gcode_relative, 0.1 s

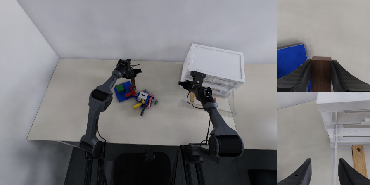R 378 -274 215, 68 3 -74, -17 -97 -19, 35. L 497 91 101, 26 -16 -95, 19 -96 21, 26. Camera -93 13 992, 46 2 -89, 3 -100 -1

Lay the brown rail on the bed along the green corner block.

T1 G91 G1 X-4.2 Y-7.4 Z-9.0 A-1.2 B2.5 C-0.2 S42.1
T2 G91 G1 X1.7 Y12.1 Z-5.0 A2.0 B0.2 C2.5 S13.7
